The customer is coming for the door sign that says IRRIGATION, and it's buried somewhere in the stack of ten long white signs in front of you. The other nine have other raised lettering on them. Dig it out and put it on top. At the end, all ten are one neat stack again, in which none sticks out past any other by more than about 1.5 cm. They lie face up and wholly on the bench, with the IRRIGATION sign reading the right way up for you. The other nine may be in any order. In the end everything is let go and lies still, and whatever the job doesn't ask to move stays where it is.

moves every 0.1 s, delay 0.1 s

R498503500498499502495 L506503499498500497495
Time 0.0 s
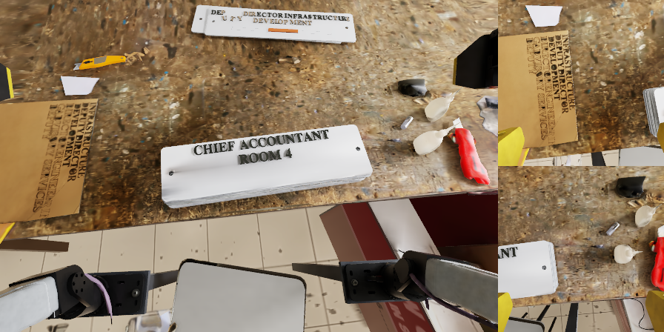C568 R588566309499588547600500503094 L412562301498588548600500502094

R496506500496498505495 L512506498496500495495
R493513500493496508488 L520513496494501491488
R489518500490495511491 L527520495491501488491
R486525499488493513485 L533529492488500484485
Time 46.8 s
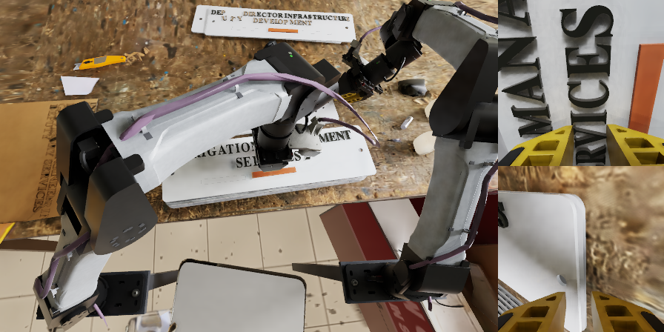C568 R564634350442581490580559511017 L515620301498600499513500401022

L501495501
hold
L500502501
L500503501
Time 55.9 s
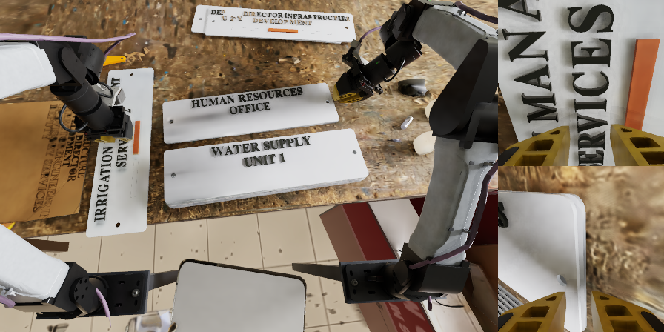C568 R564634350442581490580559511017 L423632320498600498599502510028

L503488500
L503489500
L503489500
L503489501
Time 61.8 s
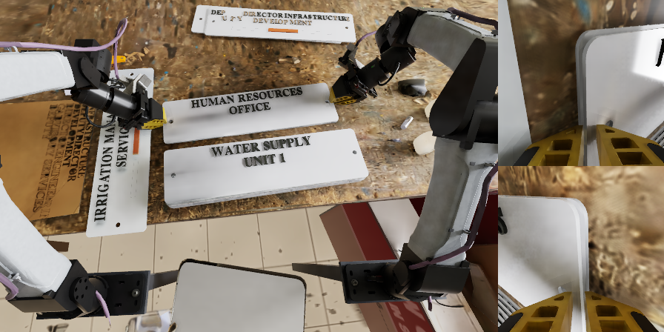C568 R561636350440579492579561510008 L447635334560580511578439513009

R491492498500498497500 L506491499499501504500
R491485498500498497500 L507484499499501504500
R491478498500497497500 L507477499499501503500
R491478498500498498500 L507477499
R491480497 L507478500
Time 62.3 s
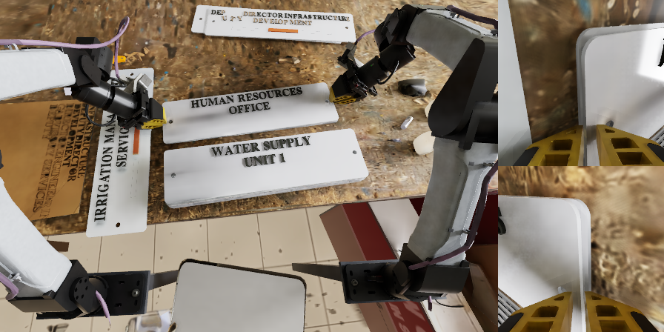C568 R561635350442581491580559511008 L447634334557582509580442515009

R493484496 L508479502
R493485496 L508479504503501500500
R493485497 L509479504504501500500
R493485497 L508481505504501500500
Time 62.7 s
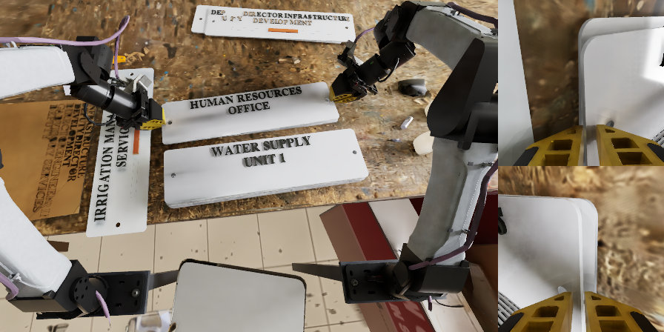C568 R561634350443581490581558510008 L447634333556583507581444516009

R493485498 L507484505505501499500
R493485499 L507489506504501498500
R493486500 L507495504503501497500
R493488500 L507498503502501497500
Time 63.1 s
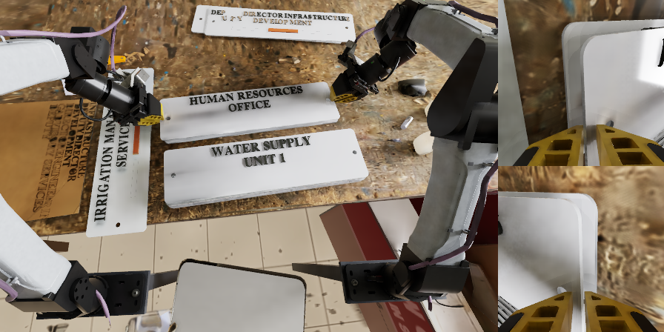C568 R561633350444582490581557510008 L447629334554583509582445515009

R492491499 L506499501501501497500
R492495499 L506500500501501497500
R492497499 L506500500501501497500
R493500499 L505500500
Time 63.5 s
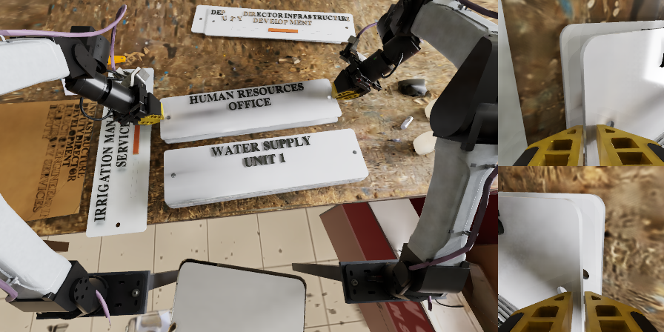C568 R561631350444582491582557511008 L447629334554583509582445515009

R493500499 L505500500
R493500499 L506500500
R493500499500499503500 L506500500
R493500499 L505500500
R493500498 L505500500
R493500499 L506500500
R493500499 L506500500
R493501499 L505500500
R493501498 L506500500
R493496498 L506495500
R492491498 L505489500
R493482498 L506481499
R493475498499499503500 L506473499
R494470490499499503500 L507467491
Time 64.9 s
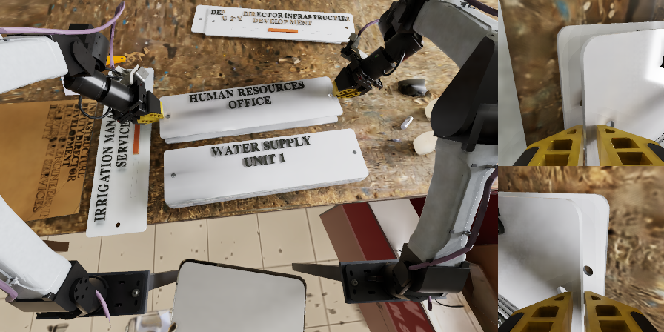C568 R561628350444583491582556511008 L447627334554583510582445515009

R496469481499499503500 L509466483499502497500
R499478466497500503500 L512475469498502497500
R502488456497500503500 L515485459498502497500
R502499464496500503500 L515496464497502497500
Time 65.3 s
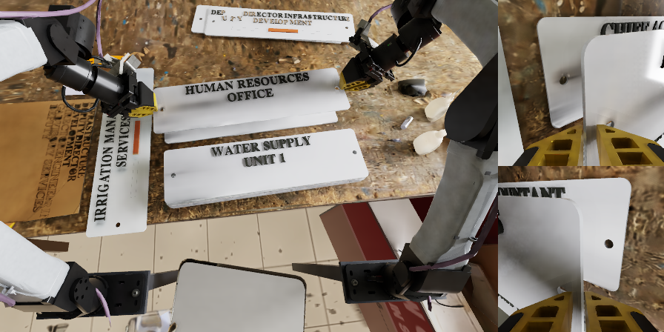C568 R561618345445583493582556512008 L447617330554583512582445513009

R502505468499499504500 L516502464497502497500
R502507470501499505500 L517503466499502497500
R503508465500499505500 L517504462498502497500
R503504464501499505500 L518501461500501496500
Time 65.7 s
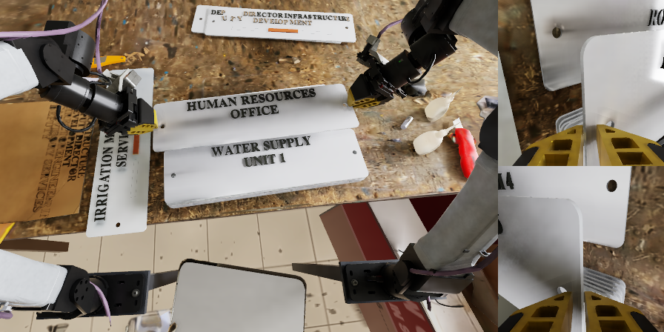C568 R564617332446583490583555509008 L450616318553584509583446514009

R503503465503499505500 L518500463501501496500
R503504464502499505500 L517501463501501496500
R502506467501499506500 L517502468500502495500
R501507472501499506500 L515503476501502495500
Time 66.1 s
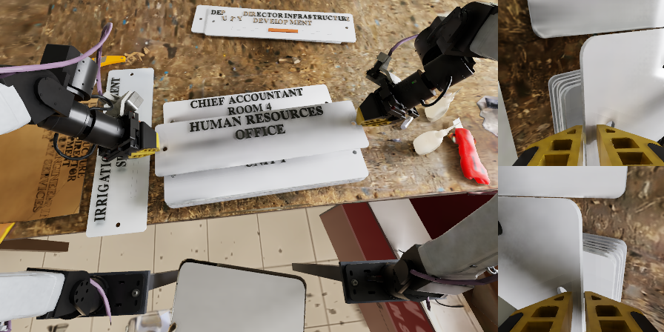C568 R567616320447584491584554510008 L453616304552585508584447514009

R499508476500500506500 L514504481501501495500
R499508479499500506500 L513503485502501494500
R497506485498500507500 L512501492502501494500
R497508487498500507500 L511503497503501494500
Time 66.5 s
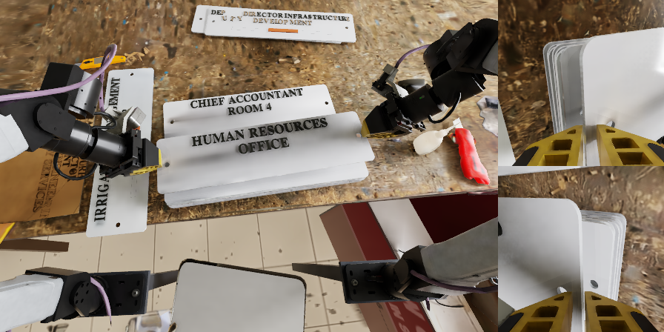C568 R568617313447585493584553511008 L455617296552585507584448515009

R496511488497500507500 L510505500503501494500
R496512487497500507500 L510506499503501494500
R496512487497500507500 L510506500503501494500
R496511487497500507500 L510505501503502494500
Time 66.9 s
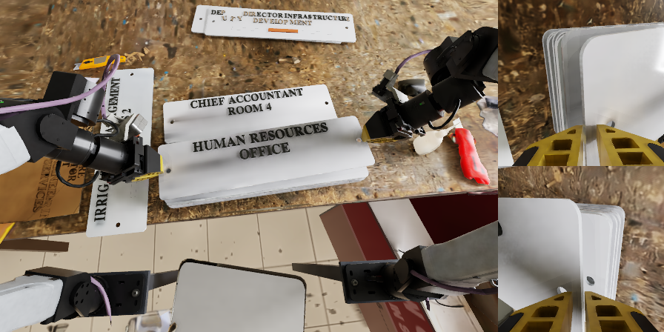C568 R569619311447585493584553512008 L455619294552585506584448515009

R496511487497501507500 L510505501504502494500
R495509489497501507500 L509503503504501494500
R495507490497500507500 L509501504504501494500
R494505492497500507500 L508499507504501494500
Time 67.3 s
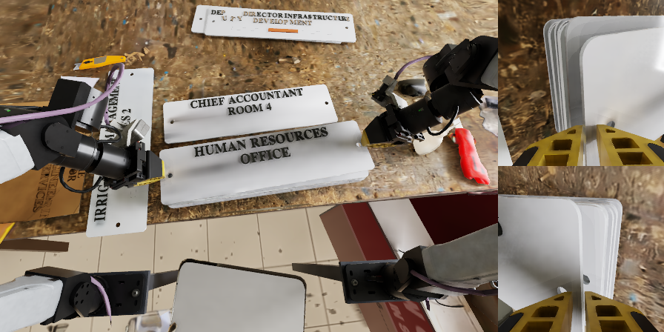C568 R569621309447585493584553512008 L456621292552585506584448515009

R494504492497500507500 L508499507504501494500
R494504492497501507500 L508499507504501494500
R494504492496501507500 L508499507504501494500
R494505491496501507500 L508499507504502494500
R494505491496501507500 L508499506504501494500
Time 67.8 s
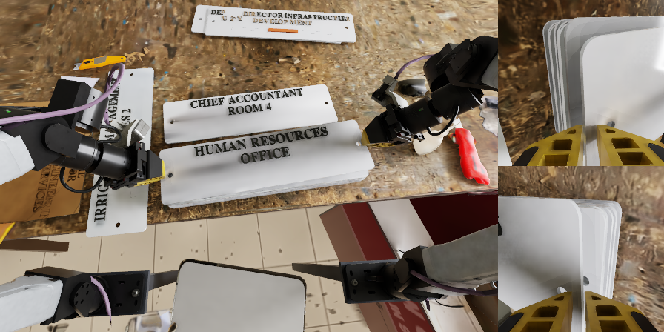C568 R569620310447585494584553513008 L456621292552585506584448515009

R494505491496501507500 L508499506504501494500
R494505491496501507500 L508499506504501494500
R494505491496501507500 L508499506503502494500
R494505491495501507500 L508499506503502494500
R494505491495501507500 L508499506503501494500
R494505491495501507500 L508499506503501494500
R494508489495501507500 L508502507503502494500
R495512487495502507500 L508506508503503494500
R495515487495502507500 L508509508503503494500
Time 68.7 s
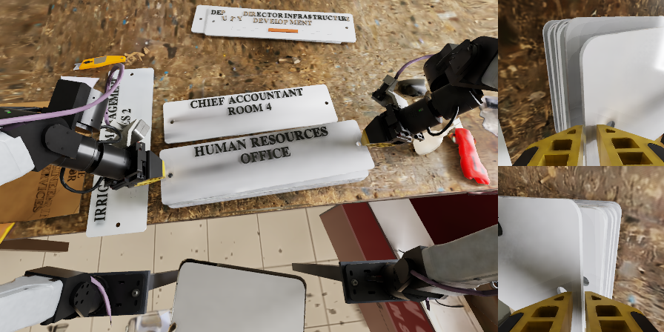C568 R569621310447585495584553513008 L456621292552585506584448515009

R495516488495502507500 L508512508503503494500
R494515490496502507500 L508513508504502494500
R494515491496502507500 L508513508504502494500
R494514490495501507500 L508511508504502494500
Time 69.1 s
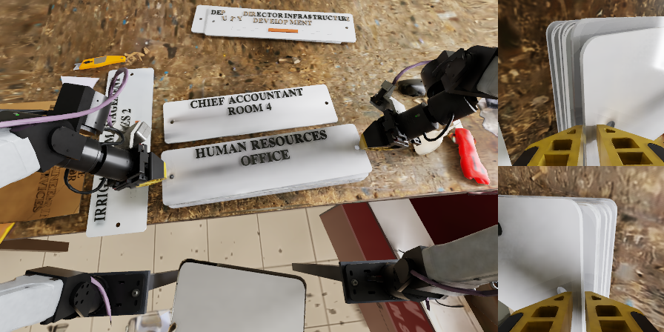C568 R570624309447585495584553513008 L456624292552585506584448515009

R494513491495501507500 L508509508503502494500
R494511490494501507500 L507506508503502494500
R495511489494501507500 L506505506502502494500
R499509489493501508500 L502504505502502494500
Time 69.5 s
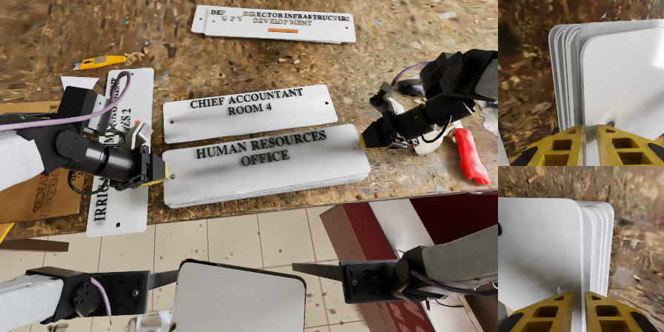C568 R570625309448585496584552514008 L456625293552585507584447514009

R502508490493501508500 L499503504502502494500
R505507490493501507510 L496502504502502494510
R507507492494501507510 L493502503502501495510
R508507495495502506506 L492504502501501497506
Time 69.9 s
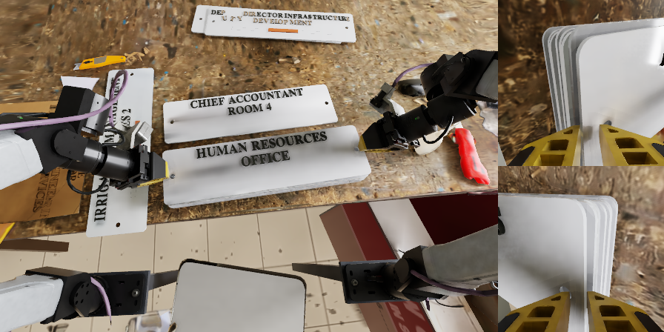C568 R569624308445584494583555513015 L457624293556583507582444511016

R512504498496502504500 L489501501
R514500500497502502500 L488498500
R514503500497502501500 L488498500
R513507500497502501500 L488500501499498503500
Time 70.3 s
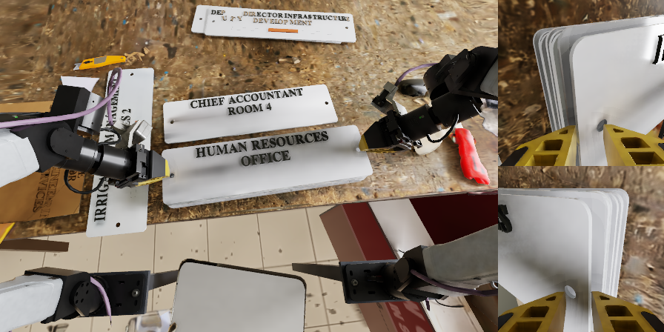C568 R569622307442581493581558512018 L457623293559581507580441509019

R513510499497502501500 L488503501499498503500
R513511500 L488505501499498503500
R513511500 L488505502499498503500
R513511501 L488505502499498503500
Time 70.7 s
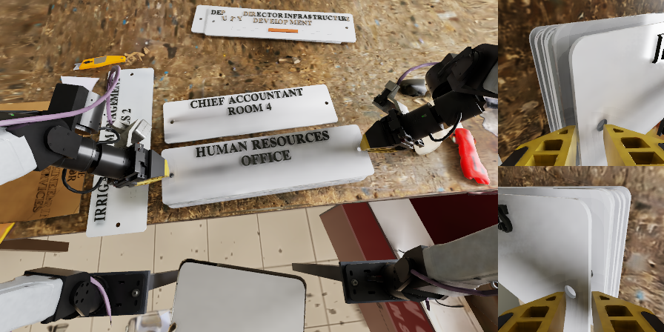C568 R569621307442581492580559511018 L457622293559580507580440509019

R512511501 L490505502499498503500
R510509501 L491506500499498504500
R507506501501499497500 L493507498498499504500
R505505502501499496500 L494507498498499504500
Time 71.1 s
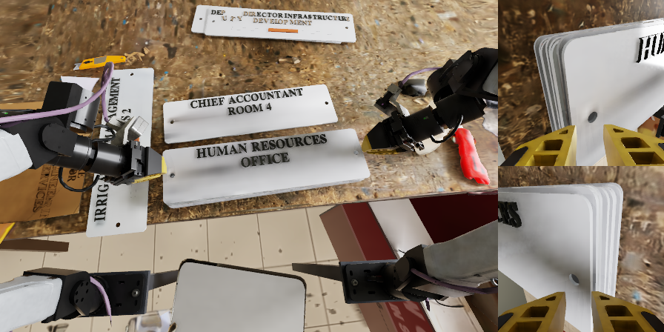C568 R570623307439579492578562509018 L456621294560580509579440508019

R505504501501499496500 L494507498498499504500
R505504501501500496500 L495507498498499503500
R504503501 L497505498498499502500
R503502501 L498504498
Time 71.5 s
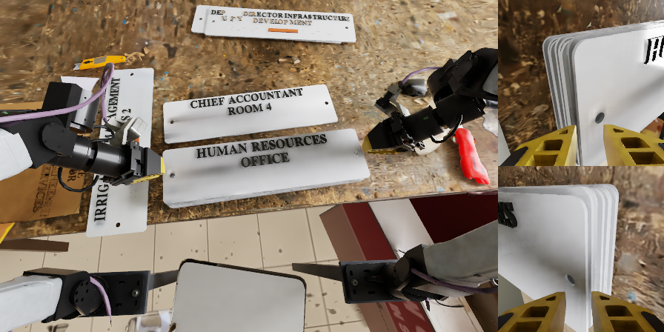C568 R571623307440580492579560510018 L454622294558581509581441509019

R501501500 L500502497
L500502497
L500501498
L500501498
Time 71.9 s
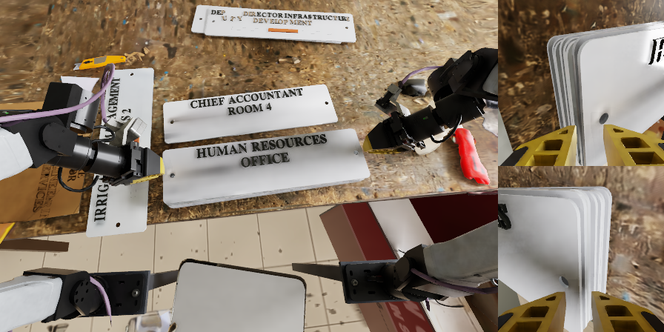C568 R572624307442581492580559511018 L454622294557582508581442510019

L501501498
L501501498
hold
hold
